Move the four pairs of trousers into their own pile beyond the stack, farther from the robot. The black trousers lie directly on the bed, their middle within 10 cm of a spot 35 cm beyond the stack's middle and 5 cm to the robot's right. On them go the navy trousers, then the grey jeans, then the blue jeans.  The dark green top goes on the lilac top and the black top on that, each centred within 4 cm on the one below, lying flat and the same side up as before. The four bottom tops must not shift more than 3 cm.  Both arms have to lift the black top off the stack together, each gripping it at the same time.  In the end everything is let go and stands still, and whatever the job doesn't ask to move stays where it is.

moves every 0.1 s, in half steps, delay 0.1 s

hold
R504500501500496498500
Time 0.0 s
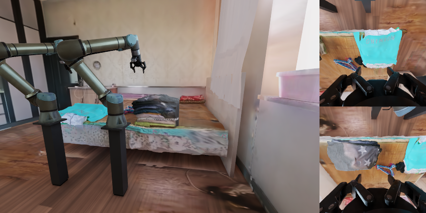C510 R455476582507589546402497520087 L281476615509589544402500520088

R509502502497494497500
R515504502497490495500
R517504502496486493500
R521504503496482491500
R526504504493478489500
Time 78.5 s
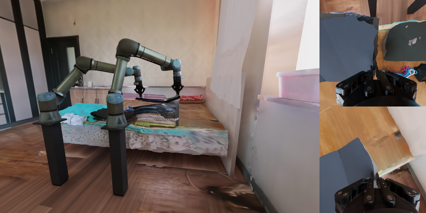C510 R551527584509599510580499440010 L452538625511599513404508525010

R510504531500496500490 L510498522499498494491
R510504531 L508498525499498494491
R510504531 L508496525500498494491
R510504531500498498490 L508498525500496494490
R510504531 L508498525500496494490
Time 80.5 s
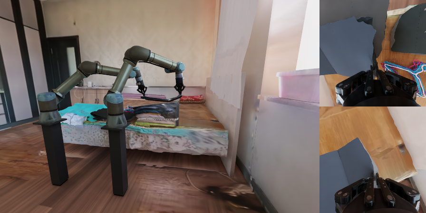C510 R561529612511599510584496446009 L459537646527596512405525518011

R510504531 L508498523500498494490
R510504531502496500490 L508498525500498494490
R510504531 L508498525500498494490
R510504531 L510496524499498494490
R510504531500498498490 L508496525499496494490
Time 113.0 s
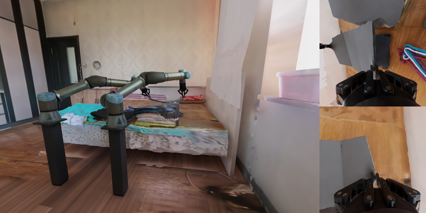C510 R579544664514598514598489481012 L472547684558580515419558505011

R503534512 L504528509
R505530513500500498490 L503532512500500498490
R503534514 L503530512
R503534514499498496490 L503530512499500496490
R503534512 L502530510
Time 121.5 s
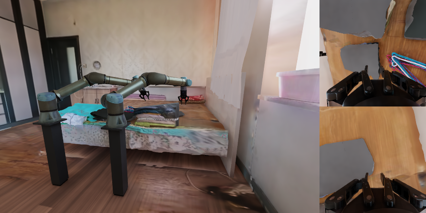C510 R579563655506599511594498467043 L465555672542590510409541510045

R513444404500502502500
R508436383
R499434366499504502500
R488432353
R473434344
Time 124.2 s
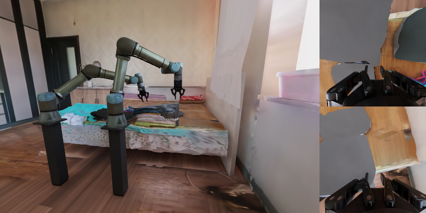C510 R548536567503599510593501462043 L458555629516599503403515518045

L419492341502514534500
L442494399503510522500
L472498455502504510500
L493500489
hold
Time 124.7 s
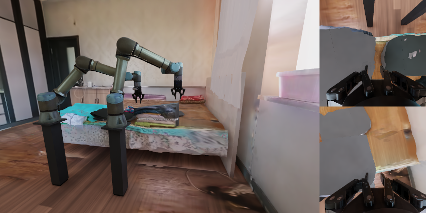C510 R548537567503599510593501462043 L446553607500600504403499525045

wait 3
R500502500 L500504502
R500504500 L500506502
R500506500 L500508502
R500506498500502500500 L500510502
R500506498 L500510502
R500506498 L500510502
R500506498 L500510502498502500500
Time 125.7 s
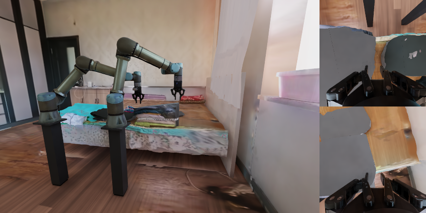C510 R548538567503599510592501462043 L446554607500600504403499525045

R500506498 L500512502
R500506498 L500512502
R501506498 L500510502
R501506498 L500510502
R501506498 L499510502
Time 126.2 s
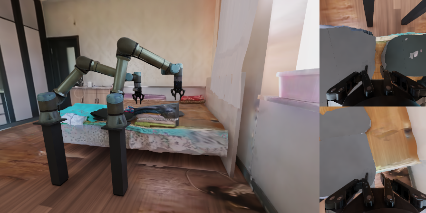C510 R548539566503599510592501461043 L447555607500600503403499526045

R500506498 L499510502
R500508498500502500500 L499510502
R500508498 L500512502
R500506498 L500512502
R500506498 L500512502
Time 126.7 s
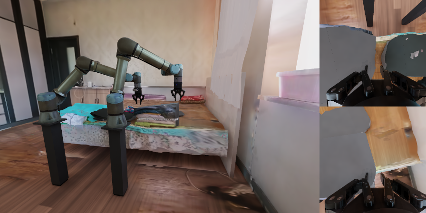C510 R548540566503599510592501461043 L447557608500600503403499526045

R500506498 L499510502500502500500
R501506498 L499512502
R501506498 L499512502
R500506498 L501510504
R500506498 L499512502
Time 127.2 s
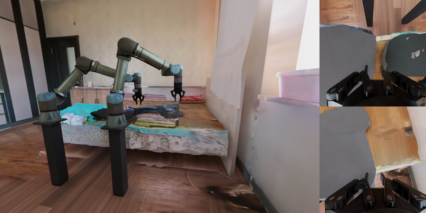C510 R548541566503599510592501461043 L447558608500600503404499527045

R500504498500502500500 L499510502
R501504498 L500508502
R500506500 L500508502
R500506500 L500510502
R500506500 L500510502
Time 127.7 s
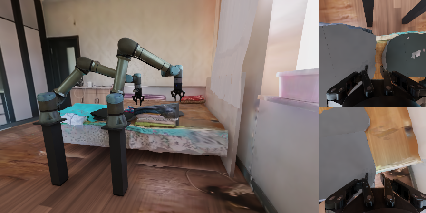C510 R548542566504599510592501460043 L447559608500600503404499527045

R500506500 L499512502
R500508500 L499512502
R500508500 L499512502
R500506500 L499512502
R500506500 L498512500
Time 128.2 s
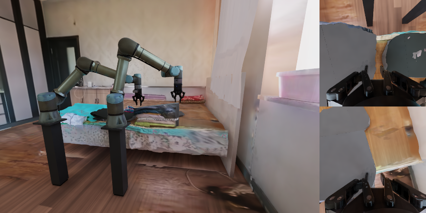C510 R548544566504599510592501460043 L447560608500600503404499527045

R500506500 L498512500
R500506500 L498512500
R500506500 L500512502
R498506500 L500512502
R498506500 L500510502
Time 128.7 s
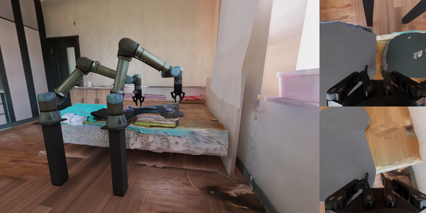C510 R548545566504599510592501460043 L447562608500600503404499527045

R500506502 L500508502
R500506502 L499510502
R500506502 L499512502
R500504500 L498512500
R500506500 L498510500
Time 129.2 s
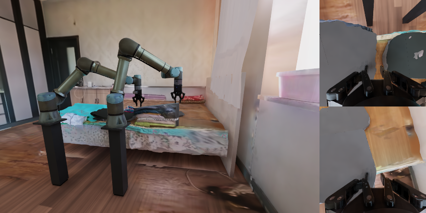C510 R548546566504599510592501460043 L447563608500600503404499527045

R500506500 L499510502
R500506500 L500510502
R500506500 L500510502
R498506500 L500510502
R500506500 L500510502
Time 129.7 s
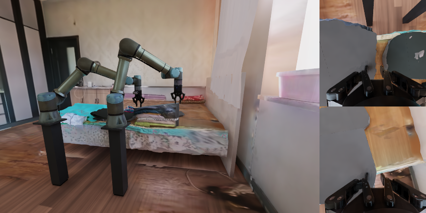C510 R548547566504599510592501460043 L447564608500600503404499527045

R498506500 L499512502
R500500500 L500500500
R500500500 L500500500
hold
hold
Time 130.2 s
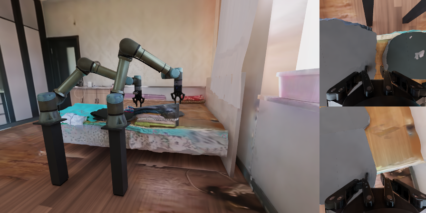C510 R548548566503599510592501460043 L447564608500600503404499527045

L502504501
L502506501
L500508502
L499506502
L500500500
hold
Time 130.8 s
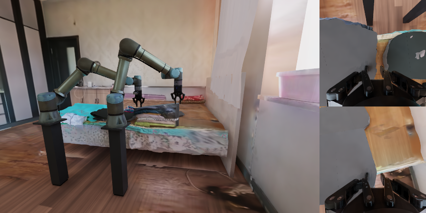C510 R548548566504599510592501460043 L447564608500600503404499527045

hold
hold
hold
R500494500500500500460 L498500500500500500460
R500490498500500500460 L496496501500500500460
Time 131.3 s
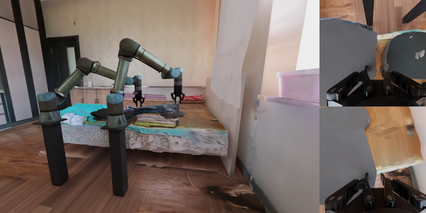C510 R548547566504599510592501460042 L447564608500600503404499527043

R498492499500500500460 L496496501500500500460
R500496498500500500475 L498496500500500500475
R500498500500500500488 L498496500500500500491
R500498500500500500488 L498496500500500500491
R500498500500500500488 L498496500500500500491
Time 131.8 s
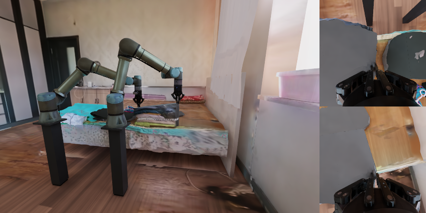C510 R548547566503599510592501460011 L447564608500600503404499527010

hold
hold
R496470501 L504464499
R492442502 L505428497
R491422504 L511400495
R491424504 L513398495
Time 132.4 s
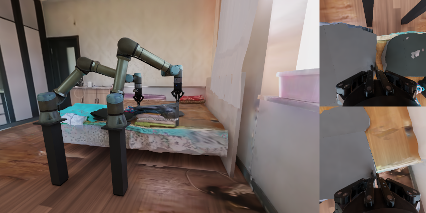C510 R547539566503599510592501460011 L447553608500600503404499527010

R497450503 L509436496
R499478502 L506472499
hold
hold
hold
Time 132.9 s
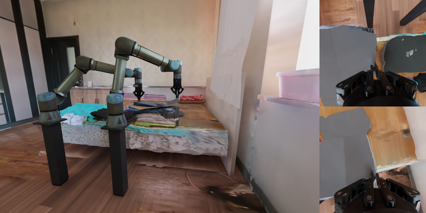C510 R546532567503599510592501460011 L448545608500600503404499527010

hold
R505500511 L504500507501500498491
R508502523 L506500515501500496491
R512504532500498498490 L508500523500498494491
R510504531 L504502526
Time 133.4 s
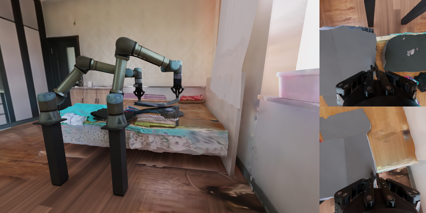C510 R547533570504599510592501460011 L449545610502600504404501526010

R512502530 L506502525500498494490
R512502530500498500490 L506502525500498494490
R512504530 L506502525500498494490
R509504529 L506500523499498496490
R509504529500498500490 L508502525499498496490
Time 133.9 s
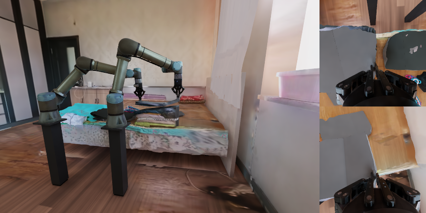C510 R550533578504599510592500462011 L451545616507600504403506525010

R512504530 L508502523499496496490
R512504530500496500490 L508502525500496494490
R510504531 L506502525500496494490
R510504531 L506502525500498494490
R510504531500498500490 L504504526
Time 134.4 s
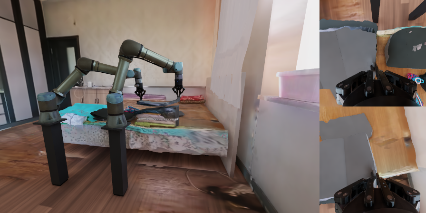C510 R552534584504599510593500463011 L453545620511599504403510522011

R512504530 L506502525501498496490
R509504529 L506502525499498496490
R509504529500498500490 L506502525500498494490
R509504529 L506502525499498494490
R512504530501496498490 L508502525500498494490
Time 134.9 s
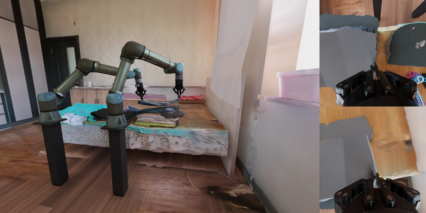C510 R555535592505599511594499465011 L455544626516599505403514521011

R510504531 L508502525499496494490
R512504530 L508502525
R510504532 L506502525501496496490
R512504530500498500490 L506502525501498496490
R509504529 L506502523500498494490
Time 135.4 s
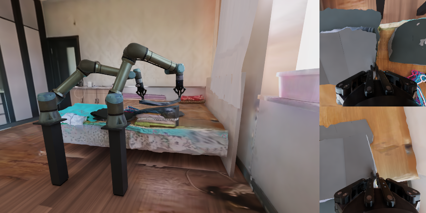C510 R557535598505599511594499466011 L456544631519598505403518519011

R511504528 L506502523499498494490
R510504531500498500490 L506502523500498494490
R510504531 L506502525
R510504531 L508502525501498496490
R510504531500498500490 L508502525499498494490
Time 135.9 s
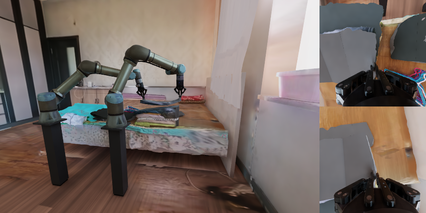C510 R559536605506599512595498468011 L458544637523597506404522518011

R512504530 L508502525499496494490
R510506531500496500490 L506502525500498494490
R509506529 L506502525501498496490
R509504529 L506504525500498494490
R509504529 L508504525
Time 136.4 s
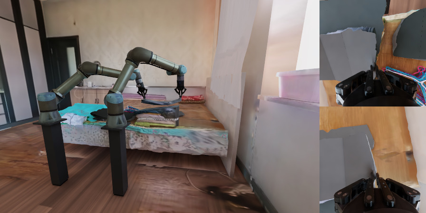C510 R562536612506599512595498470011 L460544642528596506405526516011

R510504531500498500490 L506502525500496494490
R510506531 L506502525
R510504531 L506502525499496494490
R510504531500498500490 L506502525499498494490
R512504530 L506502525500498494490
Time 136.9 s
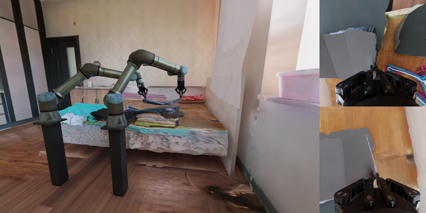C510 R564537619506599512596498471011 L462543647532595506406531514011

R511506528500496498490 L506502523501498496490
R509506529 L508502525501498496490
R509504529 L508502525499498494490
R510504531 L508502525500498494490
R510504531500498500490 L506502525500498494490
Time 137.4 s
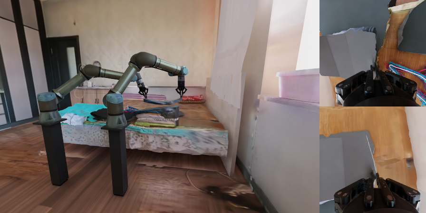C510 R566538626506599512596497473011 L463543653536593507407535513011

R510506531 L506502525501496496490
R510506531 L508502525499496494490
R510506531500498500490 L508502525499496494490
R509504529 L506502525
R509504529500496500490 L506502525501498496490
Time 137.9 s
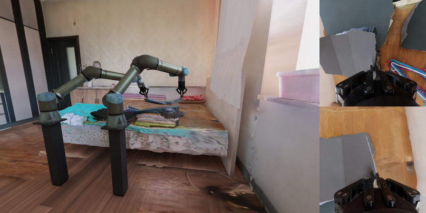C510 R569538633507599513597497474011 L465543658540591508408539511011

R509506529 L506502525501498496490
R510506531 L506502525500498494490
R510506531 L508502525499498494490
R510506531500498500490 L508502525499498494490
R509506529 L508502525500498494490
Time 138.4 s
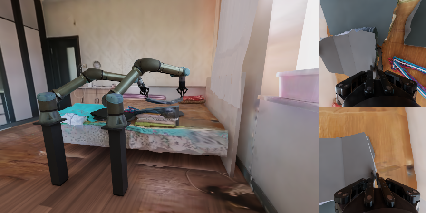C510 R571539640506599513597497475011 L467543663543590509410543509011

R510506531500496500490 L506504525500496494490
R509504529 L506502523500496494490
R509506529 L508504523
R509508527500498500490 L506504525499498496490
R509510529 L506506525499498494490
